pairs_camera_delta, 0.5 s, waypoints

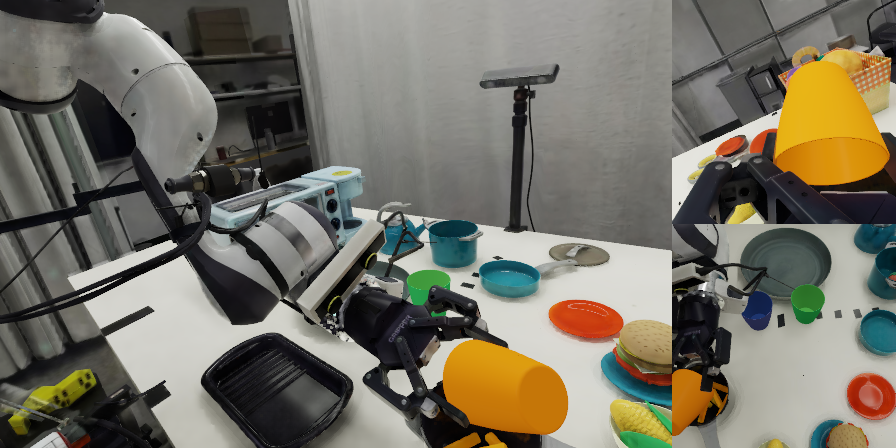R 142 150 341, 64 22 -73, -65 67 -37, 77. Camera 414, -16 -93 -32

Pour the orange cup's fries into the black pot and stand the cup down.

position x=-3 y=-4 z=-4 rotation rx=-1.6 ry=+0.5 rz=+0.4 grip=-39
